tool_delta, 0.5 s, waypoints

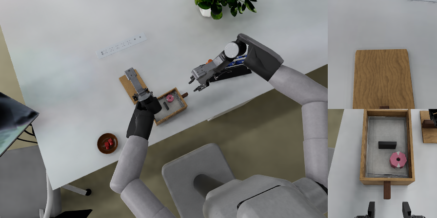R 144 951 326, -52 80 -30, -51 0 86, 36. L -128 1064 325, -27 86 44, 85 0 53, 39. Camera 1120, 0 98 22, 100 0 0

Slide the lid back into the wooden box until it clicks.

R500500500500500500501 L504499538501499500501
